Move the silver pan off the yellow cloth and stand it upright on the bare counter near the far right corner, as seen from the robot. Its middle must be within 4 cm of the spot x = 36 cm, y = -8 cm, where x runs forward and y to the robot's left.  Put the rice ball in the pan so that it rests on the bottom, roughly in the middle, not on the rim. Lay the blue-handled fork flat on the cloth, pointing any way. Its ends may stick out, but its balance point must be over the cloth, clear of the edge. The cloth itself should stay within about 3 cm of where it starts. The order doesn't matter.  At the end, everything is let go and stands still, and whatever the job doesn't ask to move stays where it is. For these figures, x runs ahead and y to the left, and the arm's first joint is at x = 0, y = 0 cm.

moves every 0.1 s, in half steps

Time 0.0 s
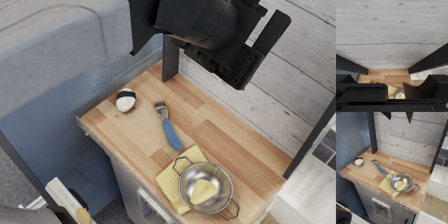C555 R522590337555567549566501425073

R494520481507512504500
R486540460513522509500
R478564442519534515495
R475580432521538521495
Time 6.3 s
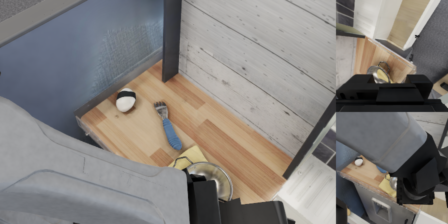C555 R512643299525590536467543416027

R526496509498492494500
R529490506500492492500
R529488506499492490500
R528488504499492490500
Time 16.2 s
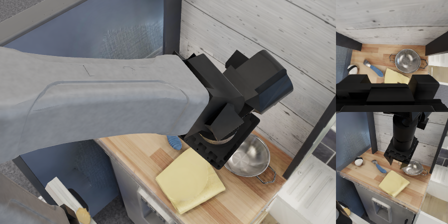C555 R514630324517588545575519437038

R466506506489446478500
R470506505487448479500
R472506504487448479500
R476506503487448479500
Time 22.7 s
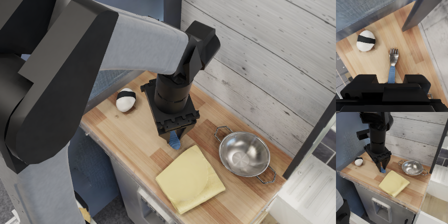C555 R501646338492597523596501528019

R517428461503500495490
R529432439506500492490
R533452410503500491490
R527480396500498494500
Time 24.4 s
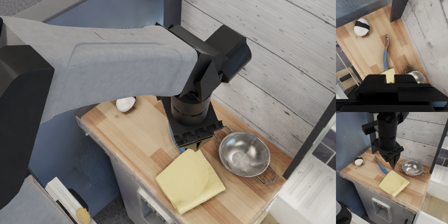C555 R511635326503595531596489525000

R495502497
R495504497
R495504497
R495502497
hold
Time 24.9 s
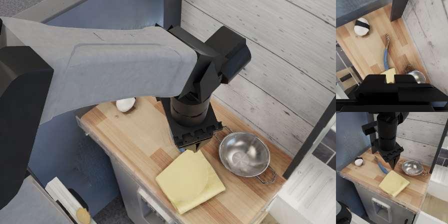C555 R511635326503595530596489525000

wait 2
R487504527498498501514
R478506551494494502514
R471510576492492500532
R476514585489492499516
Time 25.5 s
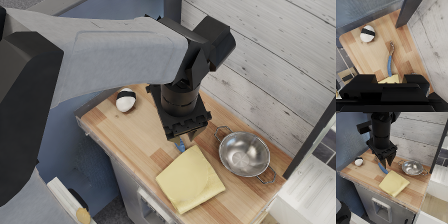C555 R505636333499596529595492529028

R487512575489496497512
R502506548492502494500
R506516527488502495504
R507526517487502498505
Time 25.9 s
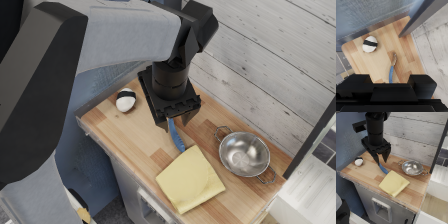C555 R502638340497597526595495531035

R505532517483500499500
R505528515487500498500
R506522513489498497500
R509518508491500497500
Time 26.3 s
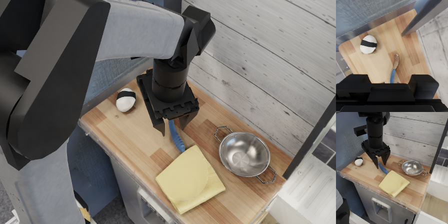C555 R501643340494598521595499531037

R512520507491500497500
R512516507491500497500
R511516507491498497500
R511516507491498497500
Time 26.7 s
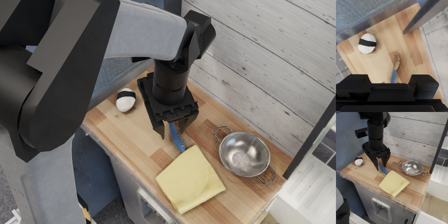C555 R500645340493598518595501531037

R510516505491498497500
R511512507493498496500
R511508509494498495500
R513506509494498495500
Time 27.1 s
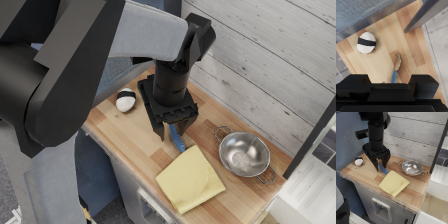C555 R500646339492598517595502531037

R513506509494498495500
R513504509496498495500
R508504506496498495500
R505502503
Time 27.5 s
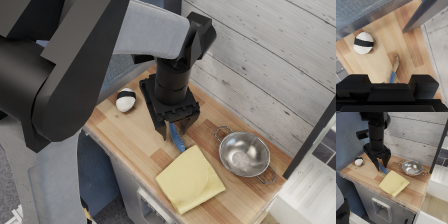C555 R501646340493599515595502531037

R503502503
hold
hold
hold
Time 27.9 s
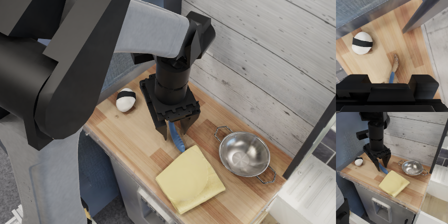C555 R502647340494599514595501531037

hold
R500502500
R500504500
R500506500
R500508500
R500508500
R500510500
R501510502
R501510502
R501512502
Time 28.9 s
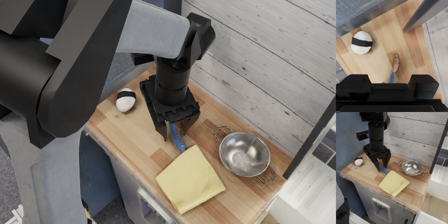C555 R502647340494599514595502531037

R501510502
R501512502
R501512502
R501514502
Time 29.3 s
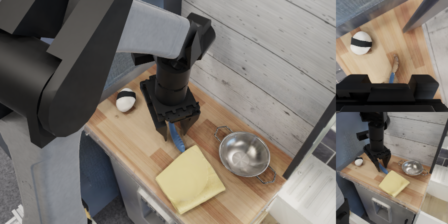C555 R502648340494599514595501531037

R500516500
R500514500
R500512500
R498512499
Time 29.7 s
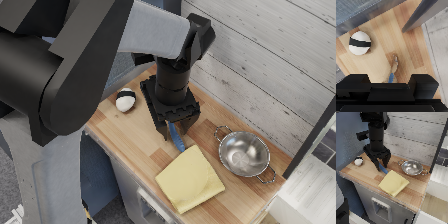C555 R502648341494599514595501531037

R497512497
R498510499
R497510497
R496508495
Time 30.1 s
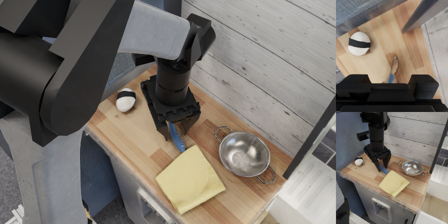C555 R502648341495599515595500531037

R500500500
hold
R500498500
R500496500
R498494501
R498492499
R498490499
R498490499
R498488499500500500489
R498486499500500500489
R498486499500500500469
R498486499500500500481
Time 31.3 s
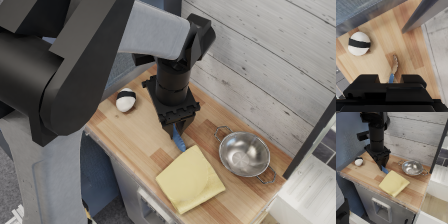C555 R502648341495599515595500531012

R498486499500500500485
R498486499500500500491
R498486499500500500491
R498486499500500500491
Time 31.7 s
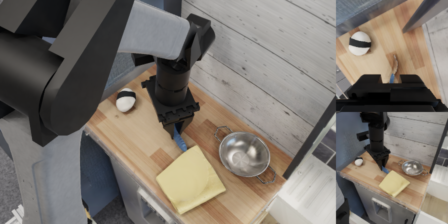C555 R502648341494599514595501532010

R500486500
R502488501
R504488505
R504492507
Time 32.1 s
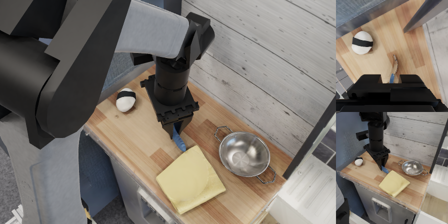C555 R502647340494599514595501532010

R504496505
hold
hold
hold
R504470493503500495491
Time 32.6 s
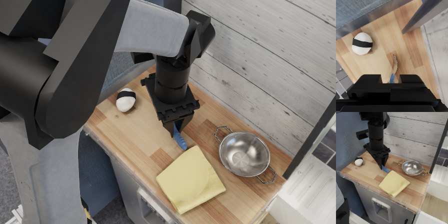C555 R502646341495599514595501532010

R508438485505500488491
R519438465511498476491
R525456446516498464491
R527490429515496460491
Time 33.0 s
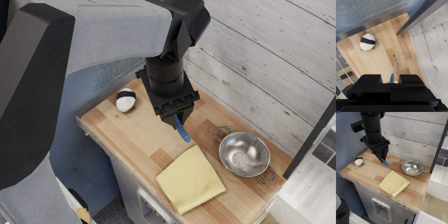C555 R503635337507597524594485531010

R534516425514496456491
R548518437517496451491
R556510450524494447491
R560500457527494444491
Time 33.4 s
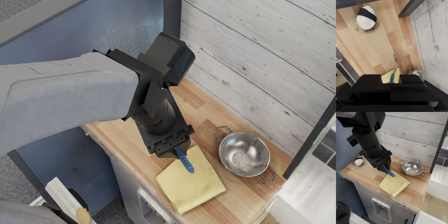C555 R506638323526591531589465529010

R561496459526494442491
R548496479518494457491
R541506483510492465491
R535512485508492470491
